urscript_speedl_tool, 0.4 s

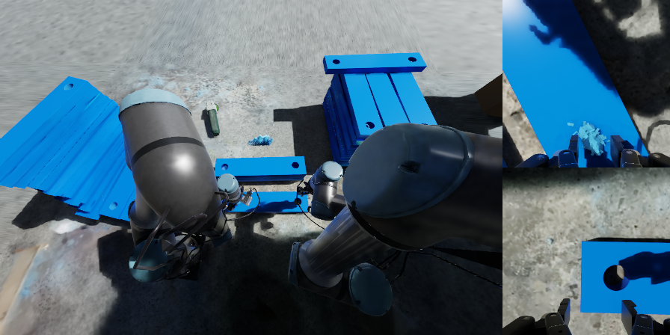R 247 851 220, 0 100 0, -100 0 0, 56. L -119 902 200, 0 100 0, -45 0 -89, 37. Camera 968, -4 91 40, 100 5 0

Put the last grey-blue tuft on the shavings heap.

speedl(in_tool([0.000, 0.000, 0.000, 0.00, 0.00, 0.00]), a=5) # right
rq_move(91) # right
speedl(in_tool([0.001, -0.001, 0.014, 0.00, 0.00, 0.00]), a=5) # left
rq_move(146) # left
